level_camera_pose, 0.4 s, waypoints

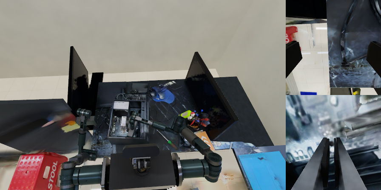R -91 1359 489, -3 100 2, 29 -1 96, 5. L -455 1257 529, 1 100 3, 100 -1 7, 80. Camera 1393, 0 83 56, 100 0 0
R477840372497600502529499596005 L386814382501600503600499507080

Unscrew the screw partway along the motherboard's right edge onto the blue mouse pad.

R477840373497600501498499600000
